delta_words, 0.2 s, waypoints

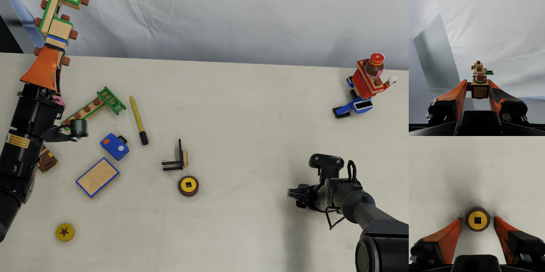R 279 962 317, 5 97 25, 98 0 -17, 69. L -257 549 432, 28 -37 88, -23 87 44, 42. Camera 989, 0 89 46, 100 0 0

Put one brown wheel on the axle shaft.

R right 2 down 7 away 4 tipaway 0 open 1 L right 0 close 42
